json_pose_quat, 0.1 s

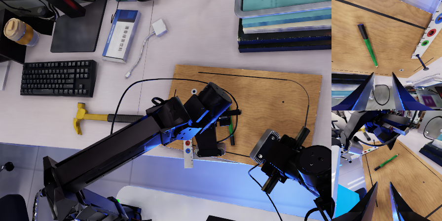R 239 -66 71, 42 78 -47, 88 -47 1, 27. L 316 63 83, 34 6 -94, -16 99 0, 40. Camera 156 -177 830, 18 44 -88, 14 -90 -42
{"right": {"position": [0.239, -0.066, 0.071], "rotation": [0.263, -0.733, -0.443, -0.444], "gripper": 0.027}, "left": {"position": [0.316, 0.063, 0.083], "rotation": [0.174, -0.079, 0.981, 0.016], "gripper": 0.040}}

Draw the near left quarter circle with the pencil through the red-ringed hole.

{"right": {"position": [0.239, -0.072, 0.073], "rotation": [0.264, -0.733, -0.444, -0.443], "gripper": 0.028}, "left": {"position": [0.317, 0.058, 0.081], "rotation": [0.175, -0.086, 0.981, 0.017], "gripper": 0.028}}
